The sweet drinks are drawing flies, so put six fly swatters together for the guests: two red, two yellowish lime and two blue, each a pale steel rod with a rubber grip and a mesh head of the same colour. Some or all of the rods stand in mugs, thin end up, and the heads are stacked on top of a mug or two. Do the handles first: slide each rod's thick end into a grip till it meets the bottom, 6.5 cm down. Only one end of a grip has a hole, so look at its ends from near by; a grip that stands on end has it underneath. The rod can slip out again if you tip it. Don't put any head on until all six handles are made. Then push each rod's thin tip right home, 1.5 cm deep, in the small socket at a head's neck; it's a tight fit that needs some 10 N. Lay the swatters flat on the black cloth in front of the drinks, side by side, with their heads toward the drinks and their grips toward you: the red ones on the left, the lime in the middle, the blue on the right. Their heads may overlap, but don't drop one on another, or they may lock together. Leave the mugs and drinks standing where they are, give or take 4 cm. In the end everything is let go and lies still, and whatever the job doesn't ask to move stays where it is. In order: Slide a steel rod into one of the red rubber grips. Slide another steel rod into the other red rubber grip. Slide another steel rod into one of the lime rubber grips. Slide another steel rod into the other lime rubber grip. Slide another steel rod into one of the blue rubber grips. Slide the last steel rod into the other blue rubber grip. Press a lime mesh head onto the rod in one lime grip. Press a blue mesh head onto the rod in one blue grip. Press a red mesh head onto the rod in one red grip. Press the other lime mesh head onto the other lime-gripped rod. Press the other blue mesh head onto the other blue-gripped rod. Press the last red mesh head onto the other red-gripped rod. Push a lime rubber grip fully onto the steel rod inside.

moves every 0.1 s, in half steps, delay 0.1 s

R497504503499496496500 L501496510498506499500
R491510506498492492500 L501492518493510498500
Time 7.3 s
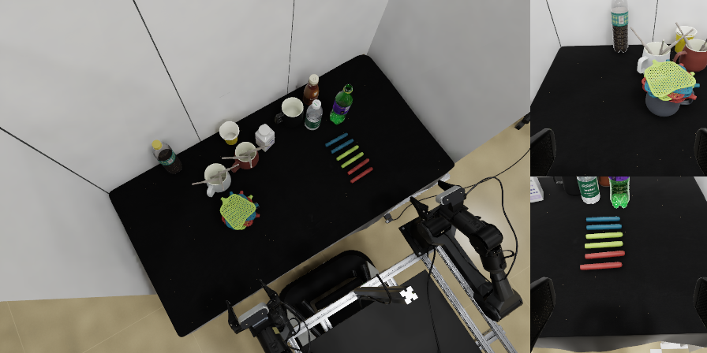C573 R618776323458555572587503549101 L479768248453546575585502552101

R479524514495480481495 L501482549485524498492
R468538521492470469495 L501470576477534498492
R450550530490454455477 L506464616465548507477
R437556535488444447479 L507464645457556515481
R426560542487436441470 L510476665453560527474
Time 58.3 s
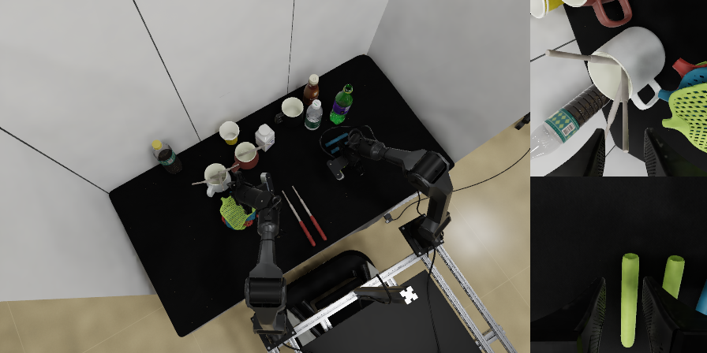C573 R571830363508600506445499584026 L467794332443573538522558422028

L495518505
L497508503
L499502502
hold
hold
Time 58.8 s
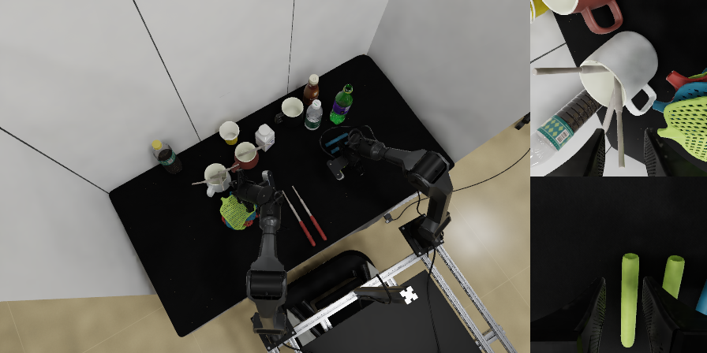C573 R571830363508600506445499584026 L467796332443574535523556420028

hold
R498502501497502503500 L496506507501498502500
R499504502494502508500 L490512511501494502500
R497506505491500513500 L480522518501490502500
R498508509491500515500 L473528524501488502500
R498512507491500515500 L471528522501490502500
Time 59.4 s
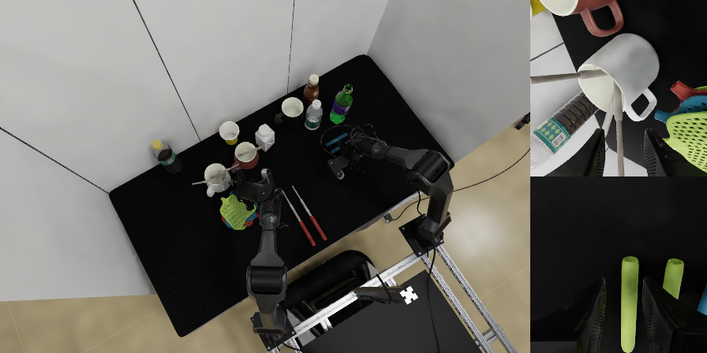C573 R570830363502600502445500584026 L465800335441574533526556422028

R499518504491500513500 L474526517
R501524502492500508500 L479518514
R504530499493502506500 L485512512
R505530497 L488506511
R505528497 L492504510
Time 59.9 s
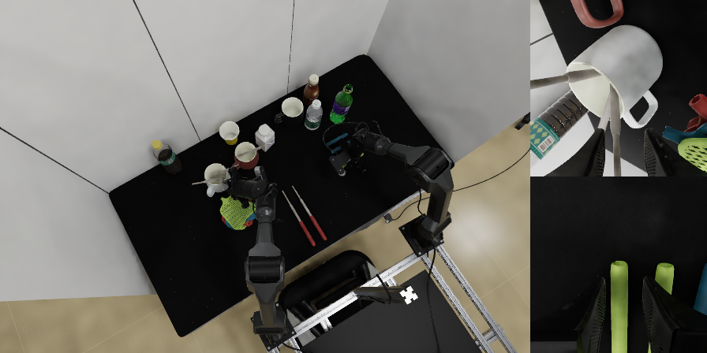C573 R569832365494600499446498584026 L460805336439574529529555422028

R505522497498500499492 L496500509502502499495
R507516496498500499492 L500498508502502499495
R507514496497500497495 L502496506
R507512496 L502498506
R507512496 L502498506
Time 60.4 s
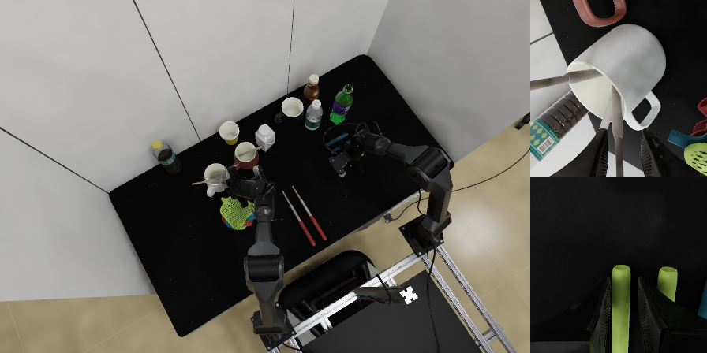C573 R569833364494600498446498584019 L459805337439574530529555422023

R505512497 L501498504
R506510498498502499481 L501498502500502500477
R504506499498502499481 L501500502500502500477
R504502499500500500488 L500500500500500500490
R504502499500500500488
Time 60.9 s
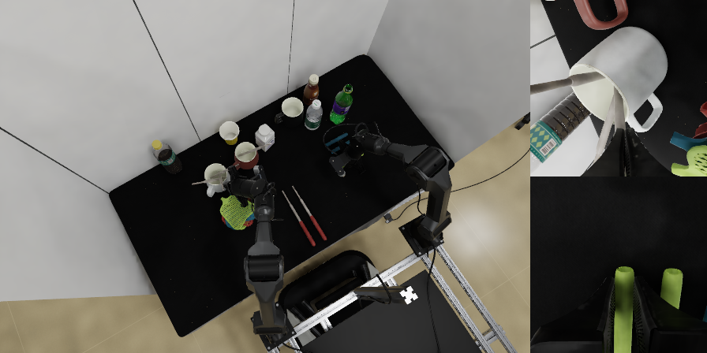C573 R569834364495600498446499584012 L460805337440574531529556422000

R504502499500500500488
hold
R502500499 L498490492
R502496499 L496482485
R502488499 L493468473
R502480499 L490460463
R502468499 L488454454
R499454498 L488452447
